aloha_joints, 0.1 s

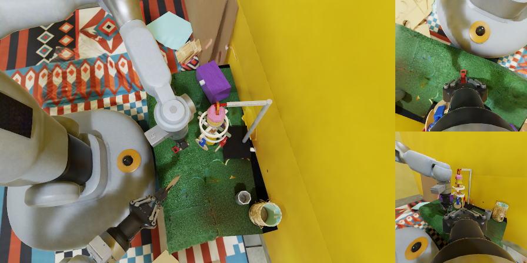R joints -57 -3 -36 132 51 22 16, 357 -161 190, 74 58 -34, 62 -78 0, 2. L joints -11 -68 74 -93 12 7 72, 404 5 22, -1 0 -100, -39 92 0, 19. Camera 422 -247 848, 7 34 -94, 98 -19 0
[-0.196, -1.195, 1.285, -1.616, 0.207, 0.126, 1.254, 0.19, -0.990, -0.047, -0.636, 2.297, 0.898, 0.387, 0.280, 0.02]

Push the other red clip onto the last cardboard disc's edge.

[-0.256, -1.141, 1.259, -1.671, 0.135, 0.132, 1.268, 0.07, -0.990, -0.047, -0.636, 2.297, 0.898, 0.387, 0.280, 0.00]
